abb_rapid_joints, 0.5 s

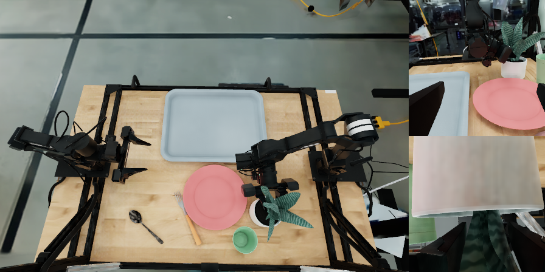R joints 4 104 54 -50 -61 80, -170 -210 98, -87 -14 -48, 15 -99 3, 36. L joints -11 2 2 -1 -9 4, -24 219 199, -5 -100 -3, -100 6 -7, 80. Camera -266 24 925, 40 0 -91, 2 -100 0
T_ROB_R: MoveAbsJ [4.4,103.5,53.8,-50.1,-61.4,80.1], vmax, fine, tool0;
T_ROB_R: g_MoveTo 36.2;
T_ROB_L: MoveAbsJ [-11.4,2.1,1.9,-1.0,-9.5,4.2], vmax, fine, tool0;
T_ROB_L: g_MoveTo 79.8;

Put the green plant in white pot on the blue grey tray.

T_ROB_R: MoveAbsJ [-7.8,93.2,57.0,-62.1,-61.3,81.3], vmax, fine, tool0;
T_ROB_R: g_MoveTo 0.0;
T_ROB_L: MoveAbsJ [-33.7,32.2,7.0,3.8,-14.8,-4.1], vmax, fine, tool0;
T_ROB_L: g_MoveTo 54.7;
